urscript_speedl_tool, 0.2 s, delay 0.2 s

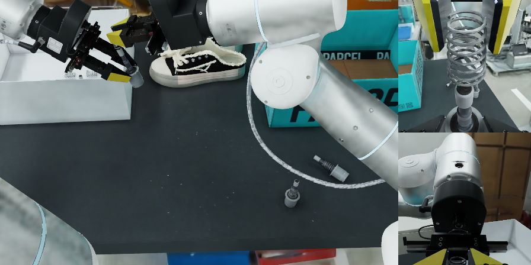R -144 458 626, -92 34 21, 23 0 97, 15. L -134 542 624, 86 47 -19, -22 0 -98, 31. Camera 813, 0 75 66, 100 -1 0

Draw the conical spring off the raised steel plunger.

speedl(in_tool([0.000, -0.002, -0.042, 0.00, 0.00, 0.00]), a=5) # right
rq_move(221) # right
speedl(in_tool([0.000, 0.000, 0.000, 0.00, 0.00, 0.00]), a=5) # left
rq_move(255) # left
